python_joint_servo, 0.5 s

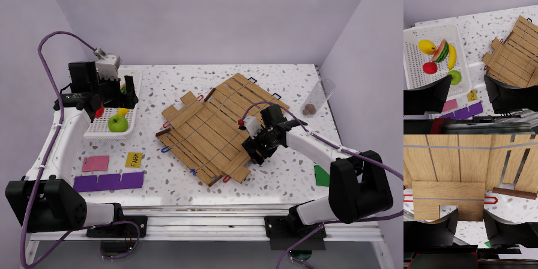R joints 18 85 48 -35 -11 -28, 255 -205 41, 23 27 -93, 73 -68 -2, 63. L joints 3 79 71 -30 13 6, 389 285 226, 78 -19 -60, -20 -98 6, 87. Camera -118 14 850, 50 0 -87, 0 -100 0
right.servo_j([0.306, 1.484, 0.839, -0.618, -0.194, -0.487])
right.gripper.move(0.063)
left.servo_j([0.051, 1.386, 1.236, -0.522, 0.235, 0.109])
left.gripper.move(0.087)

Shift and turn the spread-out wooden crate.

right.servo_j([0.211, 1.708, 1.111, -0.743, -0.400, -0.998])
right.gripper.move(0.045)
